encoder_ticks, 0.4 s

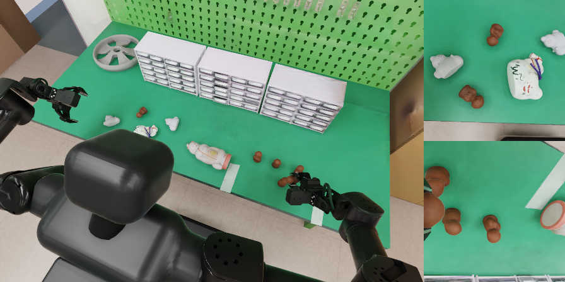R joints -60 -81 96 -83 3 -34 13, 438 -377 118, 48 54 -69, 72 20 66, 34. L joints 54 64 54 -109 -3 0 -72, 349 514 229, 35 -20 -91, -94 -9 -34, 107. Camera -16 -218 1040, 46 20 -87, 39 -92 0
1369,1130,3142,1105,2078,1665,2198,34,2658,2780,2665,804,2012,2047,1226,107

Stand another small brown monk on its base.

1468,1190,3168,1079,1719,1684,2233,0,2658,2780,2665,804,2012,2047,1226,107
